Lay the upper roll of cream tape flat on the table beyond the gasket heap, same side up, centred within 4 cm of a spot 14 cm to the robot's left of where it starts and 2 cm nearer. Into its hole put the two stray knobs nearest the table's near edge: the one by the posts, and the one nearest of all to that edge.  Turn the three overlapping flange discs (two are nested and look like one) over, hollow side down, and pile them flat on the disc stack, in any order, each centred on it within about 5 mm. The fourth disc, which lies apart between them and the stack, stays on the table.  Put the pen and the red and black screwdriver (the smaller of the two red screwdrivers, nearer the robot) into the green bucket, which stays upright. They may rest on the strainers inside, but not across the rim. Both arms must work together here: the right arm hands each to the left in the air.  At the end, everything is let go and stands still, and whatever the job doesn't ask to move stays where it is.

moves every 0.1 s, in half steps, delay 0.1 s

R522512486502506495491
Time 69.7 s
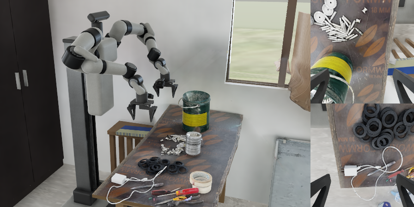C520 R484669645501600498594498466089e414583614 L515668732504600499406504535089e481583803

R546526473503514490491
R554536461504518488495
R528530488504510494500
R528528490506510494491
R544530480505512492491e522522501
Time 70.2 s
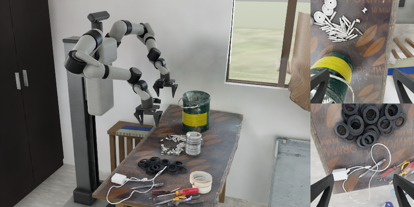C520 R494674638510599498589490456079e416588613 L515668732504600499406504535089e481583803

R554538466504516488495e526530501
R531526487504510494500
R536522489505510492491
R546530481507512489491
R554538468506516487495
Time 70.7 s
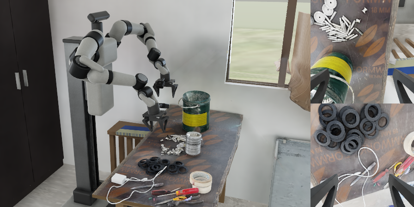C520 R505679630520598499583483447065e421594613 L515668732504600499406504535089e481583803

R528530490507510495500
R531530493506510494491
R547530483505512490491
R557536469506516487494
R530528489506510494500
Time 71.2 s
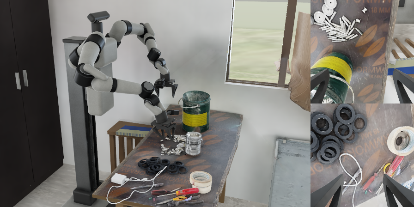C520 R517685622529596498574476437053e425603614 L515668732504600499406504535089e481583803

R531530493506510494491
R545532484505512490491
R558538471506516487495
R533528490504510492500
R535528492504510492491
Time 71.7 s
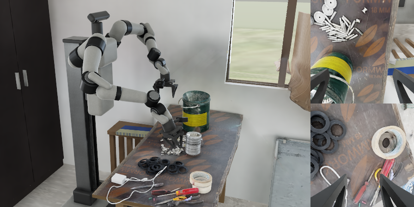C520 R527691614537593497564472428044e430612616 L515668732504600499406504535089e481583803

R547532483505512490491
R560540472505516485495
R533530490504510492500
R527542505505504496500
R532552501503502497500
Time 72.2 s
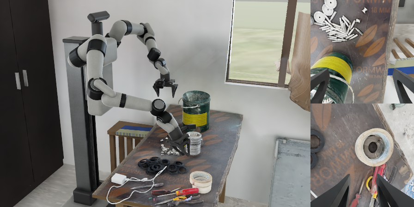C520 R537697608544589495554469422035e436620621 L515668732504600499406504535089e481583803

R532556499
R519540510504502499500
R517530517
R514530510
R510534509
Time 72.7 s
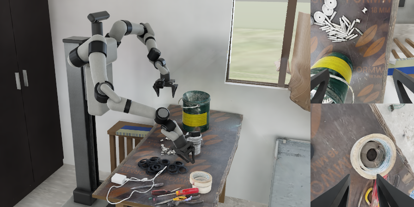C520 R543706606547588494552468421035e442626626 L515668732504600499406504535089e481583803

R507530512
R507524514
R509518512
R507516508
R506518511
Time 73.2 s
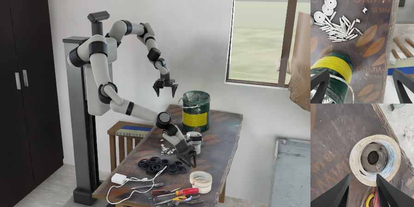C520 R544711606547588494551467421035e446628630 L515668732504600499406504535089e481583803

R504518511
R505516513
R504512511
R502510510
R500506511
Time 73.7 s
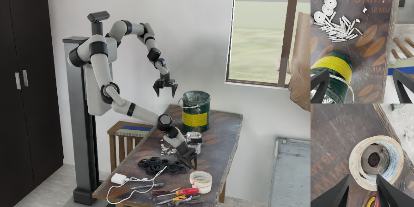C520 R545714606547588494551467421035e448629632 L515668732504600499406504535089e481583803

R500504511
R500504511
R500506511
R498506507
R501504508
R499502504
hold
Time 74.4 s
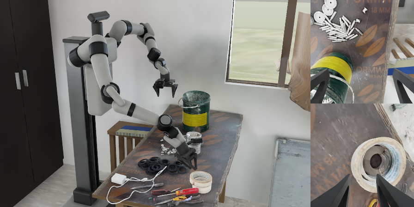C520 R546714607547588495552468420035e448629633 L515668732504600499406504535089e481583803

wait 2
R504508501
R511518502
R512522504
R511522507
R508522504
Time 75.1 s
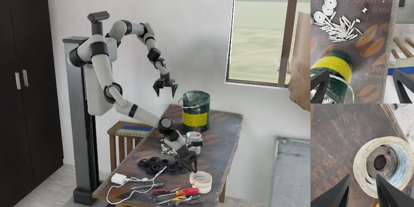C520 R546719607546589495552469420035e452630636 L515668732504600499406504535089e481583803

R503526503
R504518505
R505512507
R506506504502498499464
R502502499500500500464
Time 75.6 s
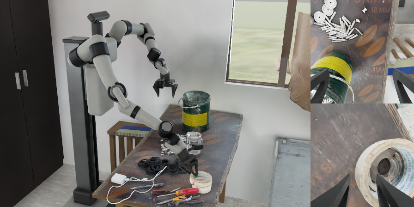C520 R547723607546589495552468420028e456631640 L515668732504600499406504535089e481583803

R501500502500500500479
R503498501500500500486
R501498497500500500486
R503496497499500498486
R500474500
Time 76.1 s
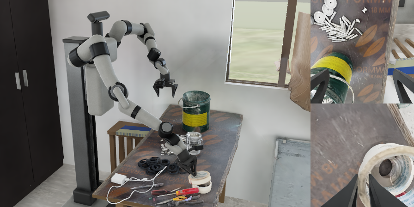C520 R547724608546589496552469420014e456631640 L515668732504600499406504535089e481583803

R503448503
R507450491
R507466468494504496490
R500492481
R497502497
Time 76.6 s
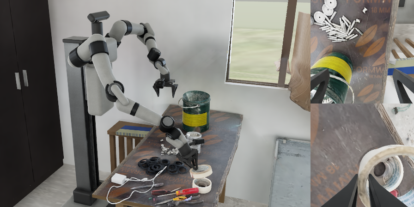C520 R548717609547588497553469421014e453628636 L515668732504600499406504535089e481583803

R497502497
hold
hold
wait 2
R505502530
R506504559
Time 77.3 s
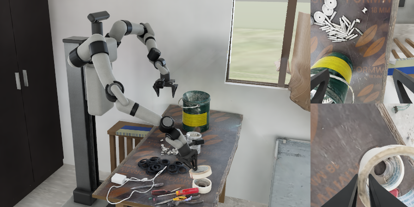C520 R548717609546588496552469420014e453628636 L515668732504600499406504535089e481583803

R507506574
R507504574
R508504569
R511502571
R514512574
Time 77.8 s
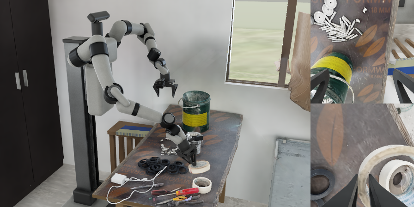C520 R548719624546589495551469420014e451631638 L515668732504600499406504535089e481583803

R514518569
R512522562
R507526542
R505526526
R509522520
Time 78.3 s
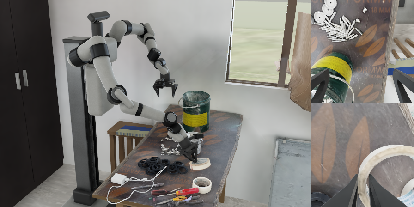C520 R551724638546589496552469420014e454635644 L515668732504600499406504535089e481583803

R512514517
R511510517
R510508516
R506508511
R506504506
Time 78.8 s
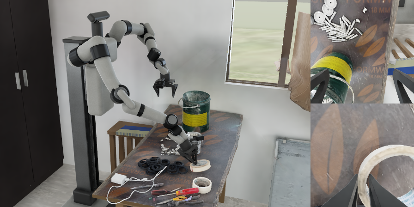C520 R552728641546589496552470420014e457636649 L515668732504600499406504535089e481583803

R506504504
R505508502
R505506502
R503502503500498500506
R501502504
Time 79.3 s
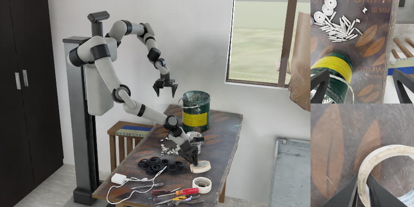C520 R552729641546589495551469420014e459636650 L515668732504600499406504535089e481583803

R501502504500498500514
hold
R501502504
R503502501500498500491
R500502500500500500493
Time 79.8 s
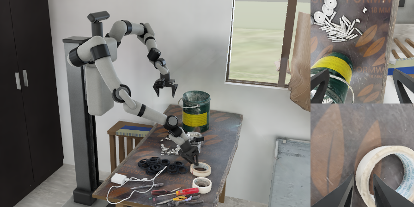C520 R552729641546589495552469421024e459636651 L515668732504600499406504535089e481583803

hold
R500500500500500500510
R501502502500500500510
R500502500500500500506
hold
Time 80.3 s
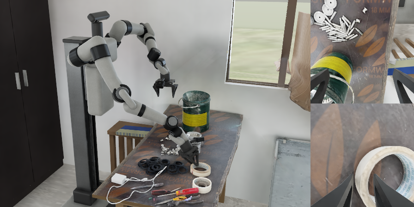C520 R553729641546589495552469421027e459636651 L515668732504600499406504535089e481583803

hold
hold
R497486499
R497472499
R501460497
R496462482
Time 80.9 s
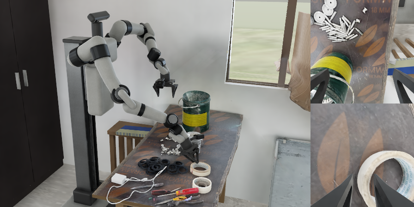C520 R553726644547588497553470421027e457636648 L515668732504600499406504535089e481583803

R481440464498506505500
R466420453498510507500
R464436430496512508500
R461468416495512508500
R460490429497512510500
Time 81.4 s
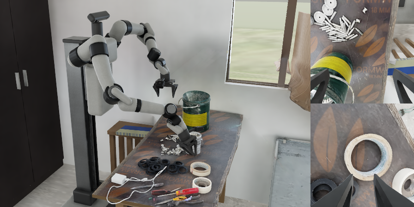C520 R548712635543590493549471418027e450632637 L515668732504600499406504535089e481583803

R461494438501510508500
R466490436500510506500
R468492435500510506500
R467492431498510507500
R467490431500510506500
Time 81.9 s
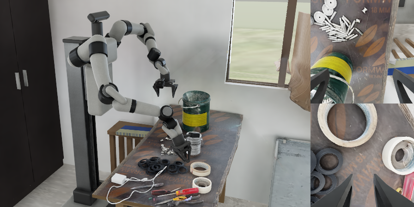C520 R538712619536593490544474414027e446629631 L515668732504600499406504535089e481583803

R467490433500510506500
R466492429498510507495
R467492431499510509495
R467492433501510508500
R470504434500510506500
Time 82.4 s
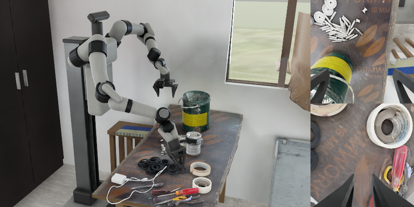C520 R530712604529595487539477411023e443625627 L515668732504600499406504535089e481583803

R474514439498510505500
R474520452498508507500
R486512473
R499514492501502502500
R502518495
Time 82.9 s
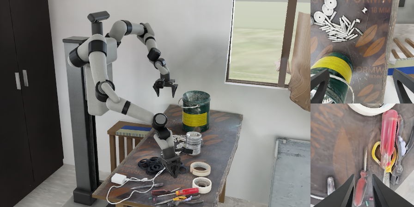C520 R523716591522596484533477408023e443624626 L515668732504600499406504535089e481583803

R499522496501502502500
R498518494
R499516498501502502500
R500512500
R500510500502502499500
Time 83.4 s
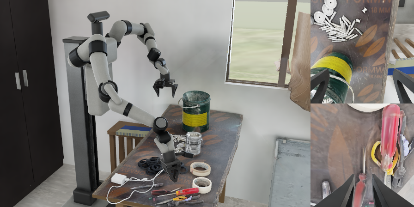C520 R522720589521596484532478408023e446626629 L515668732504600499406504535089e481583803

R501510497
R496512495501502502500
R496512499
R501506504
R505500502
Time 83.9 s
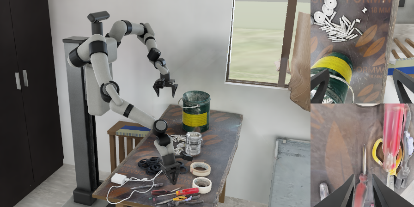C520 R521722589520597484530478407023e448627631 L515668732504600499406504535089e481583803

hold
hold
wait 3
R505512496
R506526494500498500500
R508536497500496500500
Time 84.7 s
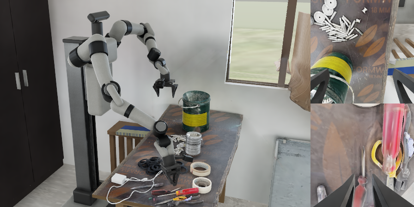C520 R521724587520597484531478407023e450628633 L515668732504600499406504535089e481583803

R514534503
R513528512
R506528521
R503520520503496501477
R505506509502498499477
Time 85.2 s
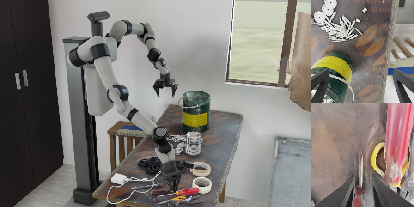C520 R522731586520597484532478408017e456633641 L515668732504600499406504535089e481583803

R507496502500498500490
R508494499
R506496500
R506496500
R509480501499500498497
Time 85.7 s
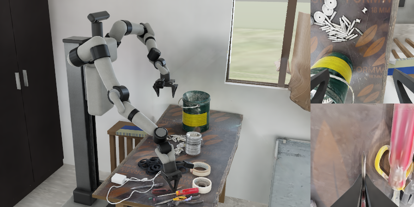C520 R523731587520597484533479408003e456634642 L515668732504600499406504535089e481583803

R502478499
R492454477
R485436459494506500497e486434450
R490426459492504501497e485432452
R505440462493504498497
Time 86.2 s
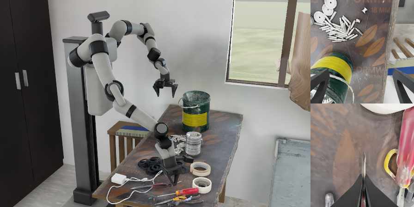C520 R522726591519597488535482408003e453627634 L515668732504600499406504535089e481583803

R512466479
R500492487
R496502495
R498500494
R501498496
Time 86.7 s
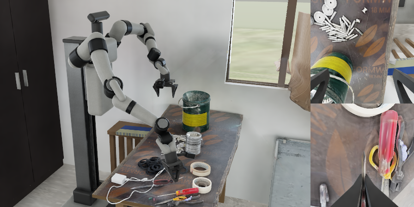C520 R524720589521597486534480408003e452622631 L515668732504600499406504535089e481583803

R499498492
R499500496
hold
hold
hold
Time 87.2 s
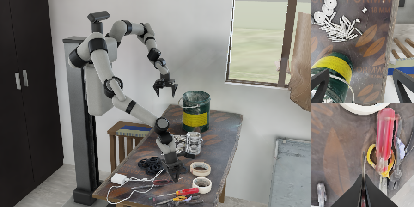C520 R524719587521597485533479408003e451621631 L515668732504600499406504535089e481582803

R499470503 L507496491495508498494
R499440503 L517494483488516496494
R505418496 L524490483485518493500
R511414500503502497497 L527492486487518492494
R510430528513502500497 L524494483485520493494e489476500
R507452542515500501497 L522494486487516492500e492474496
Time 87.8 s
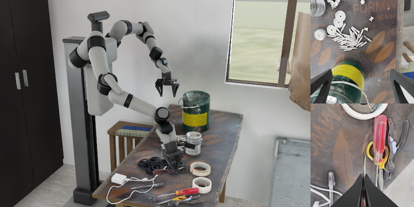C520 R524706591520597488533482407003e446615625 L519667727507599487413512548079e479581804

R506464553518500502497 L525488487488514491493
R509466567522502501497 L525484476485518493493
R507464568524502502497 L525490480485518493500
R509464567524502502497 L527492486487516492493
R509464567524502502497 L518496485487518494493
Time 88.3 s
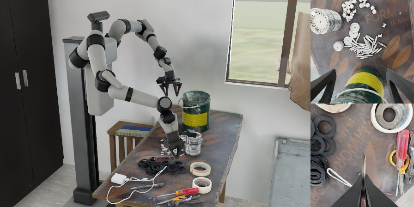C520 R526698606519598506531500405003e444611622 L524664722509596473422524558069e478578804

R511466571523500500497 L522492484487518492500
R512464568523500500497 L522494486487518492493
R509462567523502500497 L521496486487518494494e504498494
R511462566523502500497 L520498484485518495500e508502493
R513464572525502499497 L517494477485518493493
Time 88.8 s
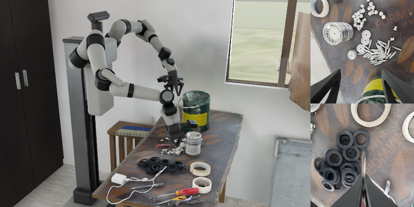C520 R527691623517595525530519407003e444609622 L528663718508592461434534567056e478579804

R511466571526502501497 L515490471484520491493
R510466575526500501497 L511498477485520493500
R511470577526500501497 L510504480485518495495
R515470582528500501497 L509502478485518495495
R514472580526500501497 L506502476485520495500
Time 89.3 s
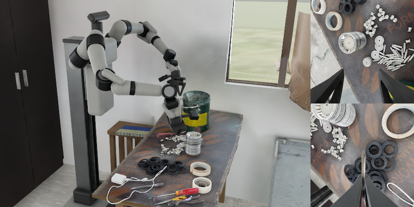C520 R529684638517589543527538412003e445610622 L531661713506585448448547571046e481581803

R516474579527500503497 L506504475485520493500
R518474581526500501497 L505506473485520493500
R520474580526502501497 L502506470485520495500
R521482575524502502497 L500506470485518495500
R523484577524502502497 L497508469485518495500
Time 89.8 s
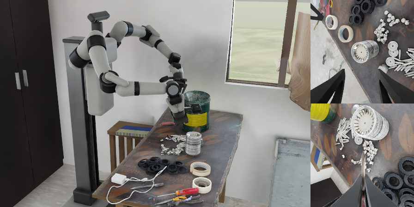C520 R533677656516577561526557422003e449614626 L533662707501578437464559572045e485587801

R525484576526502501497 L494510470485520495500
R527484575526500501497e531504527 L494512470483520495500
R527486575527500503497e534500530 L492514471483520495500
R532482576524500502497 L490516472485520495500
R535476574525500498497 L488514472485518495500
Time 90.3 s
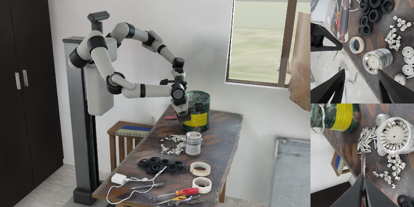C520 R538676673515564575522572434003e456617632 L532664701493569428479569569045e489594797

R532476565523500498497 L489510476488516496500
R525484551519502500497 L491510480490512497500
R519488540513502500497 L494508483490510497500
R517488534512500498497 L495506487493508498500
R512492528510500498497e513490512 L497506491496506499500
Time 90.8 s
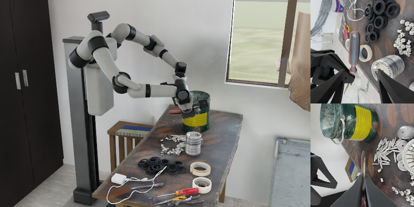C520 R544673685516553583521581445003e461618639 L529666696486563424490576564045e491601794

R507494514e508488505 L497504486493508498500
R504494505 L496504484490510497500
R507490502 L495508485492508496500
R504492501 L493508488493508498500
R504494501 L493506488493508498500
